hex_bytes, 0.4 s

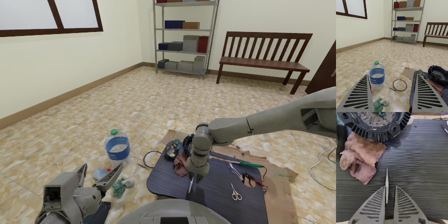R 145 681 403, 3 100 7, 93 0 -36, 23. L -230 433 302, 0 34 94, 100 -3 1, 119. Base. Camera 727, 0 55 84, 100 -1 0

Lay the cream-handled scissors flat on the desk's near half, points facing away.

7F2AF17A88027F16A4CC5800800800800800800024800800800
